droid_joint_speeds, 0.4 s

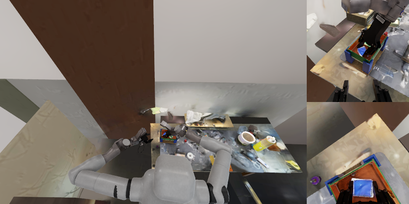R joints 73 34 -92 -90 73 48 1, 483 -15 74, 27 43 -86, 84 -54 0, 38. L joints -53 78 80 -120 -62 11 -12, 410 126 159, 48 -73 -50, -84 -55 0, 50. Camera -63 66 1197, 65 3 -76, 4 -100 -1

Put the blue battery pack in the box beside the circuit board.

[0.00, 0.00, 0.00, -0.02, 0.00, 0.00, -0.03, 0.24, 0.00, 0.00, 0.00, 0.00, 0.00, 0.00, 0.00, 0.29]
